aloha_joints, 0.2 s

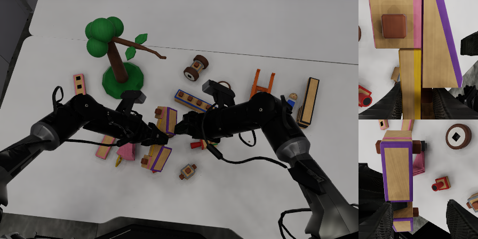R joints 24 107 -83 45 62 -2, 325 -11 207, -3 67 -74, 9 -74 -67, 49. L joints -21 97 -61 -54 50 27, 306 57 173, 6 -70 -71, -23 -70 68, 26. Camera 108 -23 870, 34 5 -94, 15 -99 0
[-0.367, 1.700, -1.072, -0.951, 0.879, 0.475, 0.27, 0.411, 1.873, -1.444, 0.787, 1.077, -0.029, 0.49]

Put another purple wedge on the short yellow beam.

[-0.224, 1.692, -1.166, -0.691, 0.968, 0.262, 0.16, 0.314, 1.689, -1.310, 0.752, 1.135, -0.011, 0.50]
